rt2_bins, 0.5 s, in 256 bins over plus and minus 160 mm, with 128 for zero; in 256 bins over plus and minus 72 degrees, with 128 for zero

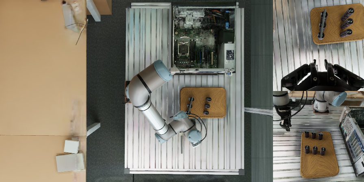R 343 -253 89, 0 0 -100, 99 -11 0, 37. Camera 52 -37 2010, -2 2 -100, 100 1 -2

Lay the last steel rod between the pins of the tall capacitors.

0 115 43 120 128 128 138 149
